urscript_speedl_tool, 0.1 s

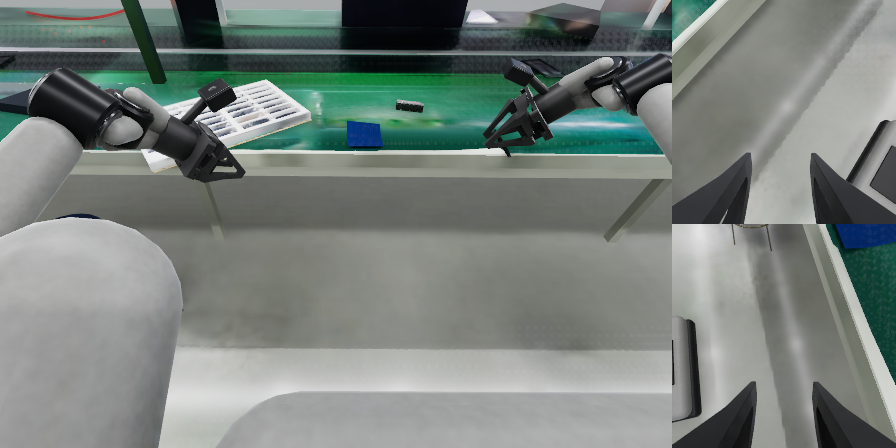R 305 345 574, -69 71 15, 22 1 98, 35. L -175 341 471, 55 74 39, 58 0 -82, 37. Base. Camera 457, 0 72 70, 100 -1 0

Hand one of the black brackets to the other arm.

speedl(in_tool([0.000, 0.000, 0.000, 0.00, 0.00, 0.00]), a=5) # right
rq_move(155) # right
speedl(in_tool([0.000, 0.000, 0.000, 0.00, 0.00, 0.00]), a=5) # left
rq_move(149) # left
set_base([0.047, 0.013, 0.00])
